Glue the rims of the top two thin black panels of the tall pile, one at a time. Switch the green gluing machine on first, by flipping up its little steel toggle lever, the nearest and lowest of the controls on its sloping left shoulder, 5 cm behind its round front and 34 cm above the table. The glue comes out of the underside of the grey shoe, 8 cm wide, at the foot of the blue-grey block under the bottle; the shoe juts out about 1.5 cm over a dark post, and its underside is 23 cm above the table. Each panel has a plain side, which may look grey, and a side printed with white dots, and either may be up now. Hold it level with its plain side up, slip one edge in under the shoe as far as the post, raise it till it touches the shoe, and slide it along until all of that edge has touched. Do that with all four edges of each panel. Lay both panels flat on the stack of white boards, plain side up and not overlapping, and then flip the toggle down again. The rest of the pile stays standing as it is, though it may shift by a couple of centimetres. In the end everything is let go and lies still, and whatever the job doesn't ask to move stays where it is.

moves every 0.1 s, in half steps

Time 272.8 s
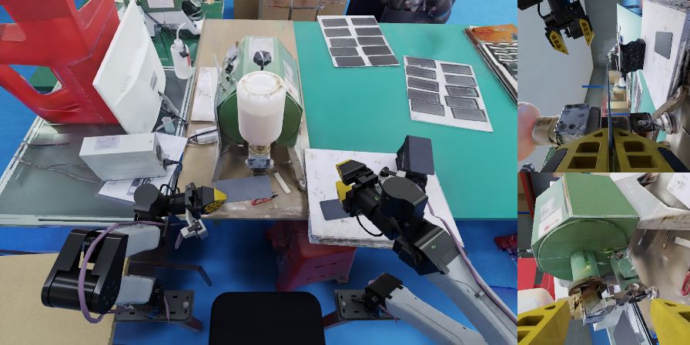C557 R552641344462531587521595475056 L483663338599495513504600505002

L499498516
L499498514
L499498514
L497500516
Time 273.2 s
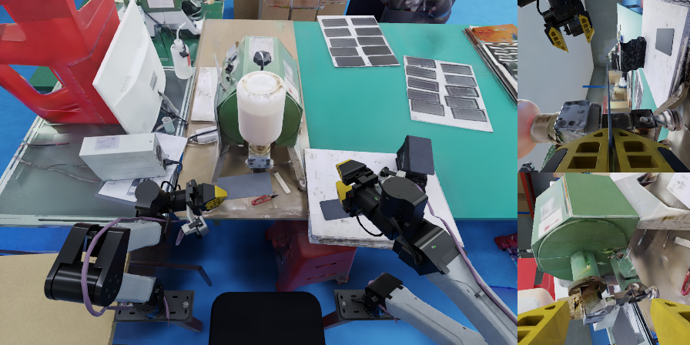C557 R552641344462531587521595475056 L483663340599495513504600505002

L497500516
L497500516
L497500514
L497500516
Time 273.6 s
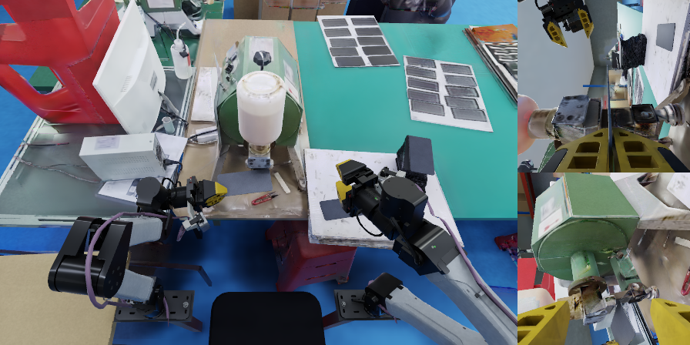C557 R552641344462531587521595475056 L483663343599495513504600506002

L497502516
L497500516
L497500518
L496500520
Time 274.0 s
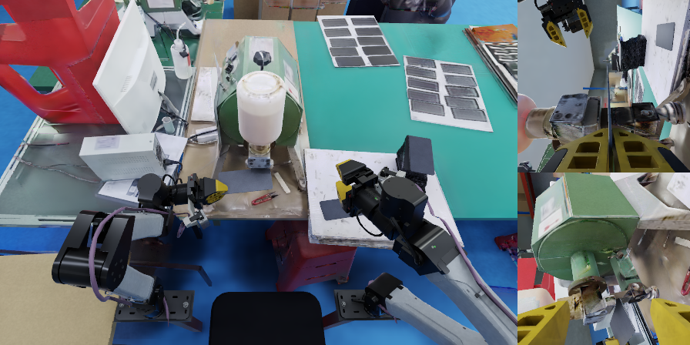C557 R552641344462531587521595475056 L483663344599496511504600506002

L500500500500500500499
L500500500
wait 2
L498500498
L498500496
L499500494
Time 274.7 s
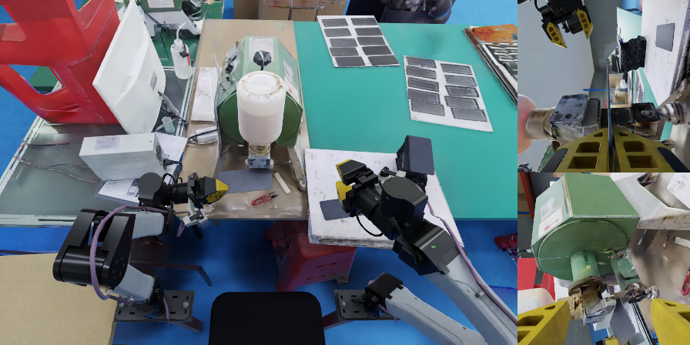C557 R552641344462531587521595475056 L483663344599495510504600507002

L499500492
L499502492
L500504494
L500506494
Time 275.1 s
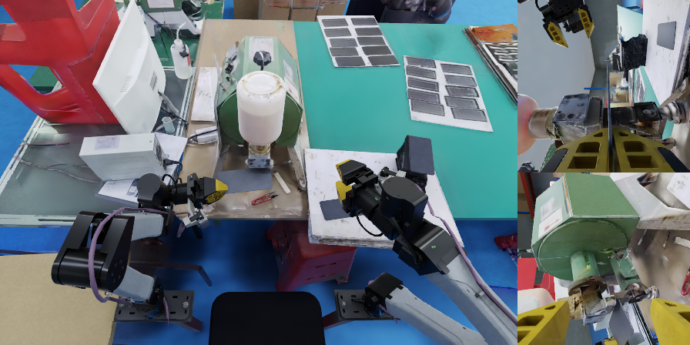C557 R552641344462531587521595475056 L483662344599495511504600507002

L500506494
L498506496
L498504496
hold
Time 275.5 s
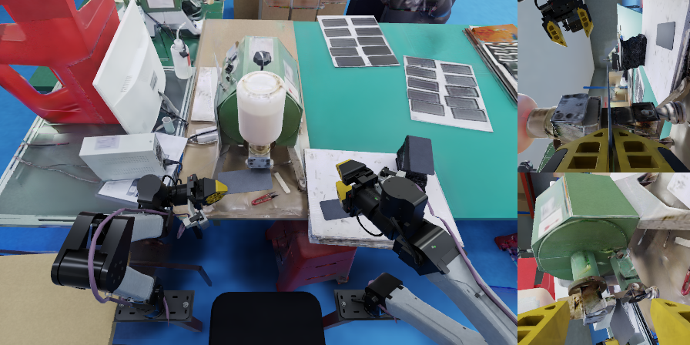C557 R552641344462531587521595475056 L483663344599495512504600506002

hold
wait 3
L498498498
L496496496
L496492496
